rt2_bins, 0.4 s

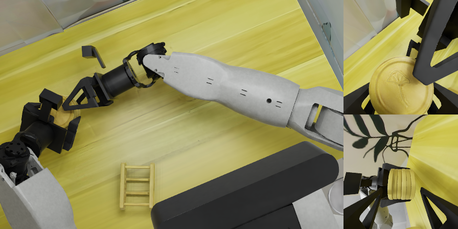R 457 184 123, -7 98 -16, 14 -15 -98, 89. L 454 219 101, 44 -50 -75, -74 -67 0, 79. Camera 167 64 1249, 16 -7 -98, -38 -92 0

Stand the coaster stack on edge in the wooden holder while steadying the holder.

0 129 130 129 129 128 127 123 128 127 128 128 128 128 62
